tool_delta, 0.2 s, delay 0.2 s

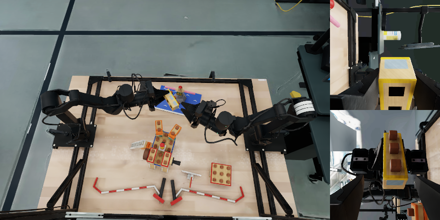R 80 792 380, -84 0 54, 1 100 1, 54. L 3 797 451, 97 3 23, 2 -100 1, 31. Camera 1034, 0 91 42, 100 0 0

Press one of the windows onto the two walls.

R499500507500500500499 L492502501497498501469
